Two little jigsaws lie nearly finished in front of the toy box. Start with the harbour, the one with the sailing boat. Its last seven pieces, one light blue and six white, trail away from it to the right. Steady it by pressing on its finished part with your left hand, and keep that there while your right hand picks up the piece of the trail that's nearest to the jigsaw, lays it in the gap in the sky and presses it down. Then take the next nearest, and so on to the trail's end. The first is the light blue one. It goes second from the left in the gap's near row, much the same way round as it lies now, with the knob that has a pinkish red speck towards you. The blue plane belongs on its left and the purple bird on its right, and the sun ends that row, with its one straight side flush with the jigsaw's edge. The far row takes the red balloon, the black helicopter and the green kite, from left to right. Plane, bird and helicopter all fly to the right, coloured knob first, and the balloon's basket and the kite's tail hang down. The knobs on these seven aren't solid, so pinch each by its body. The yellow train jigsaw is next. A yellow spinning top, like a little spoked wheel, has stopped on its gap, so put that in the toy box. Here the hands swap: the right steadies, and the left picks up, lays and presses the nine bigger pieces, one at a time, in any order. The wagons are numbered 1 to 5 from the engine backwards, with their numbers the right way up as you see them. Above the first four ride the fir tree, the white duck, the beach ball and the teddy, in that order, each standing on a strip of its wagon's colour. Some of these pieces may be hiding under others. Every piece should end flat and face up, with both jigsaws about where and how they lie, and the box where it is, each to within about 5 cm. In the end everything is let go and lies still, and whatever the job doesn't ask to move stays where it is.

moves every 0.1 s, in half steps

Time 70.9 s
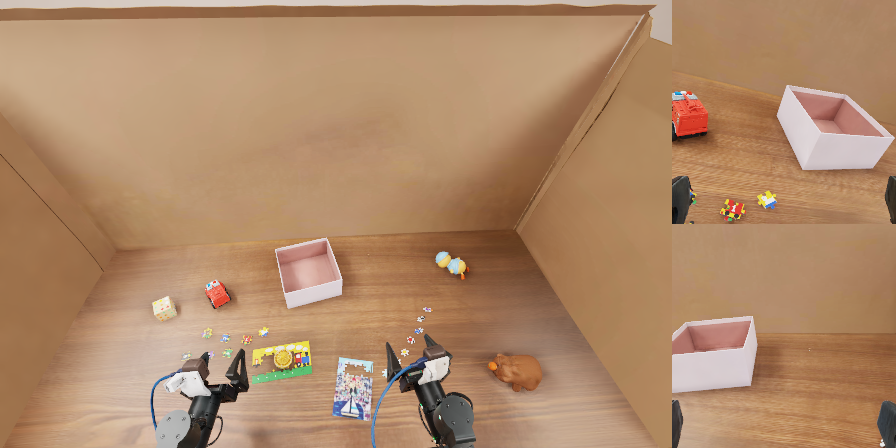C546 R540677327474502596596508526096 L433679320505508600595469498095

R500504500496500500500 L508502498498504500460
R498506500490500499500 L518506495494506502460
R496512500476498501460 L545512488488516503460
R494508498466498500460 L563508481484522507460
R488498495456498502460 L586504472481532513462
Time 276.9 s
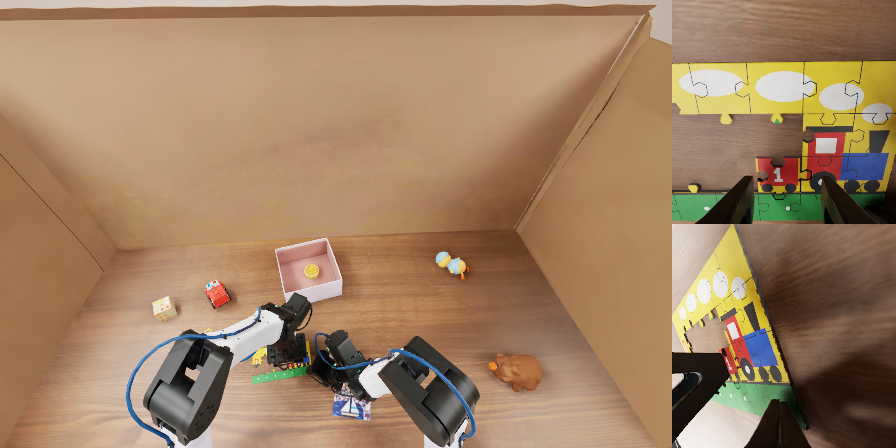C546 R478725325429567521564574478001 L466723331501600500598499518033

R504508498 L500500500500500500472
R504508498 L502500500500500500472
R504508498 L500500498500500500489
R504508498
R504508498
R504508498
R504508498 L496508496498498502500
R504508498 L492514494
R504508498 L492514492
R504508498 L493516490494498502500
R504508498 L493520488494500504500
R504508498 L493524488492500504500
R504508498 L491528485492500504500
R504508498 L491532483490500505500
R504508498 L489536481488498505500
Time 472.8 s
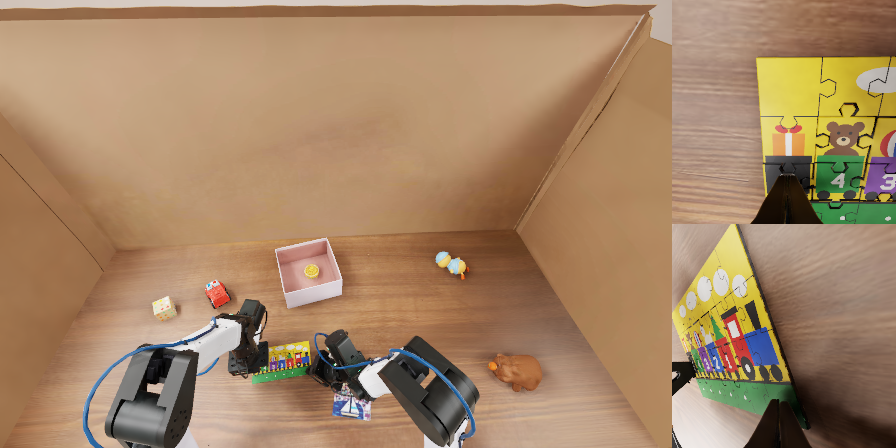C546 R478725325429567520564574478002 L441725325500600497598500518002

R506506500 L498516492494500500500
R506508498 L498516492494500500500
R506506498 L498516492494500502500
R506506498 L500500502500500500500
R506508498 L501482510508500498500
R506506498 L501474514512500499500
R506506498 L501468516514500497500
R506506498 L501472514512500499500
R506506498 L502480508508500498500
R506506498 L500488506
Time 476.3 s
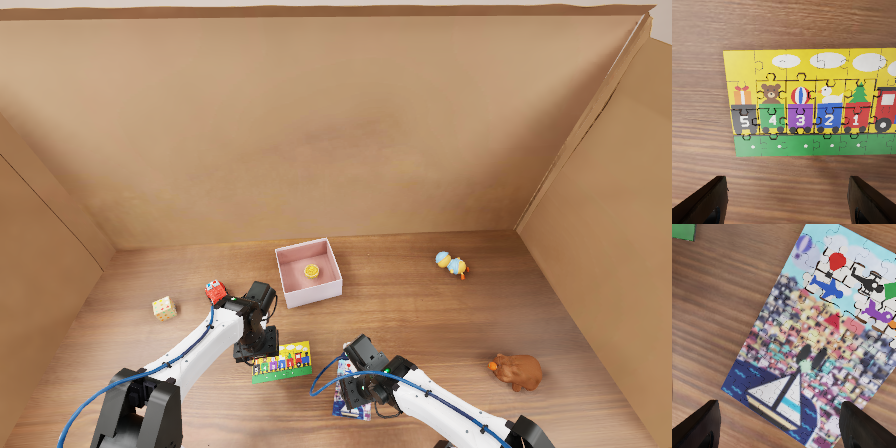C546 R511712308471595515589520542059 L450705328501600504598498517059

R542428532546444470500 L500494504
R522434537539460484500
R508440538534472496500
R492444542530486506500
R484446539525494511500
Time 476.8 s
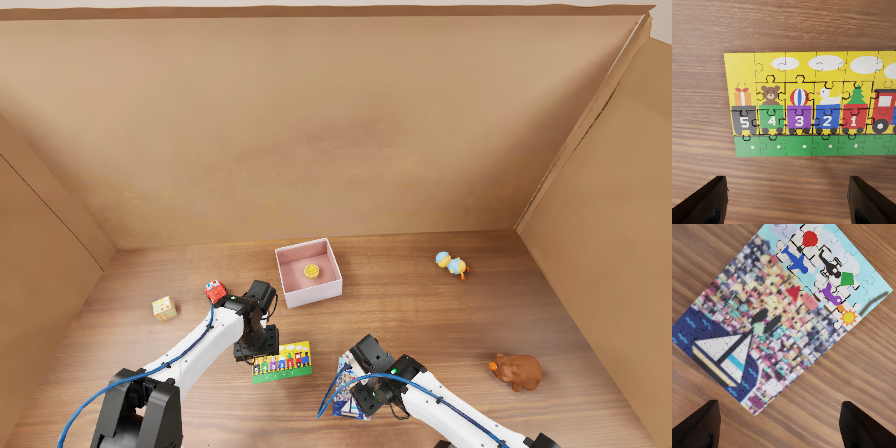C546 R518709307483597517578503563059 L450704329501600504598498518059

R482448539523498513500
R480448537521500515500
R478448537521502515500
R478448537521502515500
R482458531517502513500
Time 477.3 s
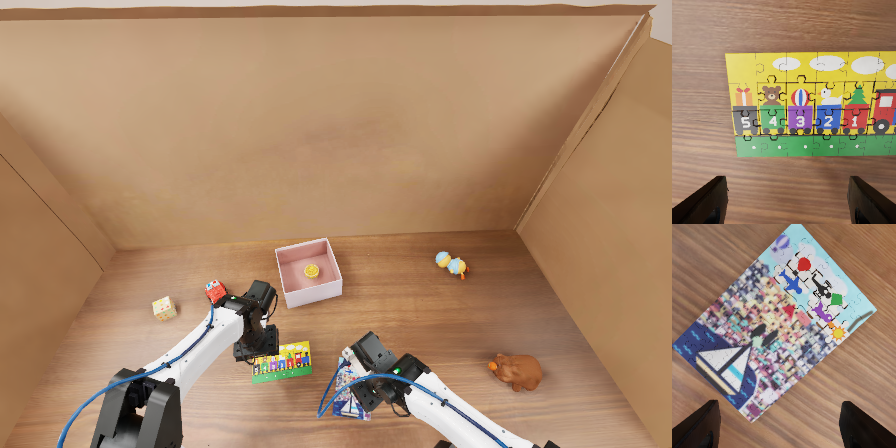C546 R517705310479595523577502564059 L449704329501600504598498518059

R489476519512502509500
R493490510506500504500
R496494504
R498496502
hold
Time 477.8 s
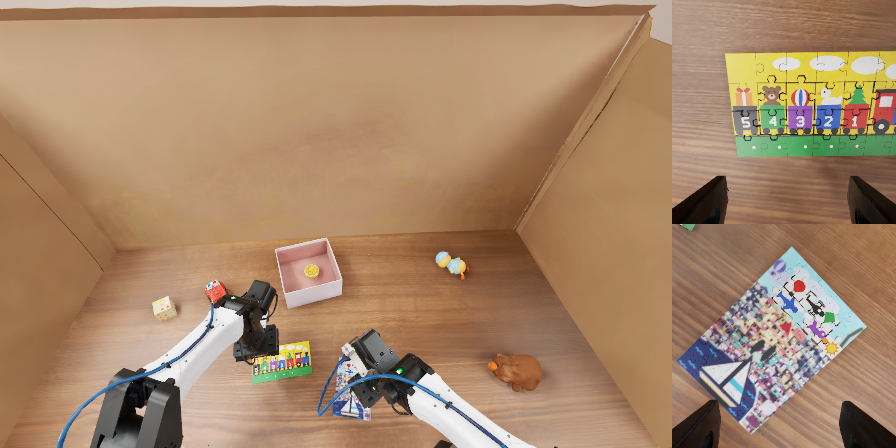C546 R516703312477594526577501563059 L449704329501600504598498518059

hold
hold
hold
hold
hold
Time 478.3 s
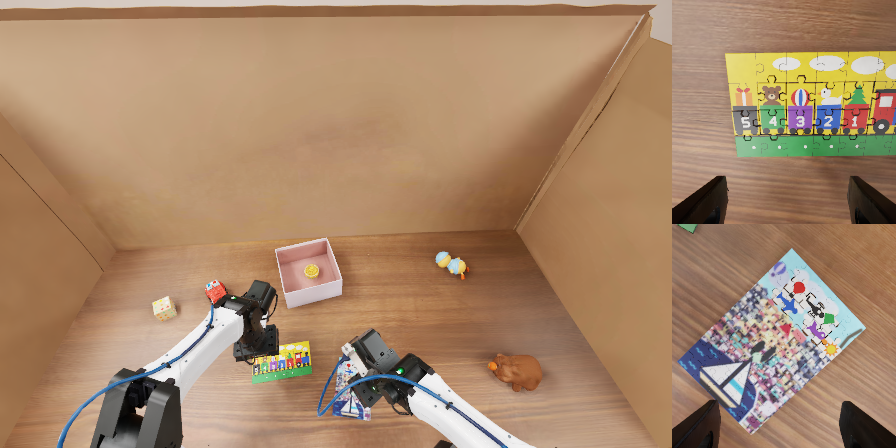C546 R516703312477594526577501563059 L449704329501600504598498518059

hold
hold
hold
hold
hold
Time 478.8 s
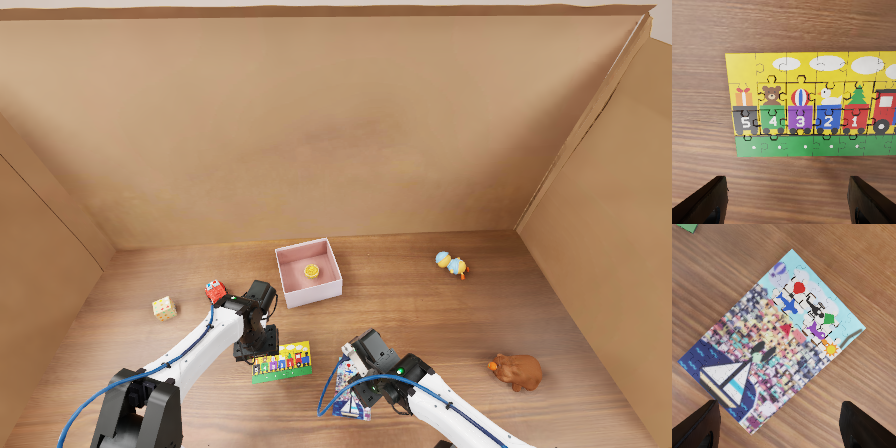C546 R516703312477594526577501563059 L449704329501600504598498518059

done
